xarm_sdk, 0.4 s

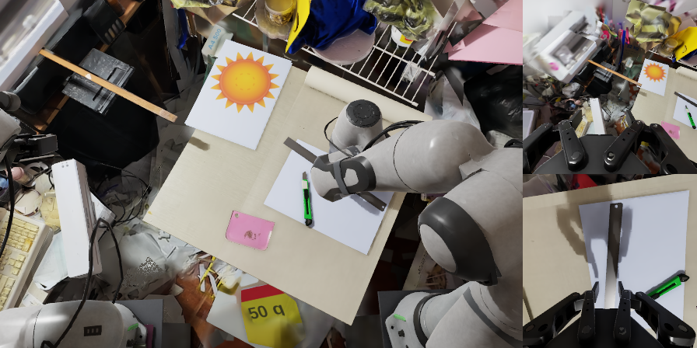R 406 -205 31, 1 0 -100, -82 57 -1, 43. L 350 440 417, 50 0 -86, -2 -100 -1, 88. Camera 3 14 1207, 32 -1 -95, -3 -100 0
right.set_servo_cartesian([405.6, -204.5, 31.4, -179.7, 0.1, -124.5])
right.set_gripper_position(409)
left.set_servo_cartesian([349.7, 440.1, 417.2, -179.1, -30.2, -1.4])
left.set_gripper_position(850)

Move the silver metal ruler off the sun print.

right.set_servo_cartesian([405.6, -204.1, 16.4, -179.9, -0.1, -127.9])
right.set_gripper_position(405)
